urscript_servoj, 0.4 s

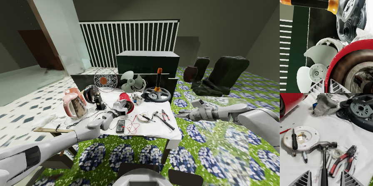R joints -65 -52 18 -119 31 -51 40, 535 -286 197, 60 47 -65, 61 -79 0, 43. L joints 25 54 60 -98 24 21 15, 716 167 192, 94 -29 -16, -18 -5 -98, 5. Base. Camera 48 25 711, 84 0 -54, 0 -100 0
servoj([-1.1402, -0.9029, 0.3215, -2.0801, 0.5470, -0.8907, 0.6936]) # right
rq_move(163) # right
servoj([0.4294, 0.9399, 1.0483, -1.7111, 0.4163, 0.3687, 0.2547]) # left
rq_move(244) # left
set_base([0.000, 0.000, 0.0000])

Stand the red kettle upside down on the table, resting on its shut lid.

rq_move(161) # right
servoj([0.4281, 0.9429, 1.0442, -1.7158, 0.4140, 0.3711, 0.2549]) # left
rq_move(255) # left
set_base([0.000, 0.000, -0.0002])
